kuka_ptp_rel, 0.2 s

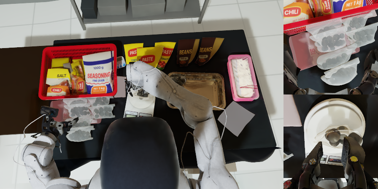R joints -4 -88 -7 -50 8 49 69, 504 -17 96, 6 -1 -100, 1 -100 1, 34. L joints 110 -80 -123 -132 50 -30 -59, 355 349 195, 79 -22 -57, -25 -97 3, 120. Camera 75 -24 1262, 32 0 -95, -5 -100 -2

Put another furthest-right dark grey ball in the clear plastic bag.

R: PTP_REL {A1 3.32, A2 2.71, A3 0.04, A4 -5.06, A5 0.12, A6 1.03, A7 2.27}
R: GRIP(34.5)
